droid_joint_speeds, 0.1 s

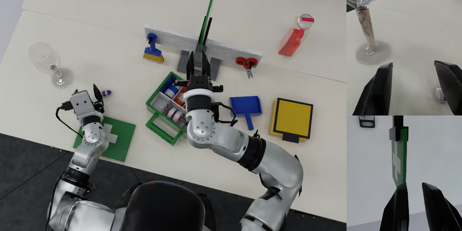R joints -87 -37 56 -16 -87 -18 69, 385 22 278, 96 24 -12, -25 97 0, 14. L joints -3 34 0 -12 -45 14 41, 314 310 50, 83 48 -30, 51 -86 5, 45. Camera 74 -2 940, 25 6 -97, 24 -97 0

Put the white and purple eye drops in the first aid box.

[0.00, 0.00, 0.00, 0.00, 0.00, 0.00, 0.00, 0.81, -0.32, -0.49, -0.29, -0.37, -0.31, 0.74, 1.09, 0.44]
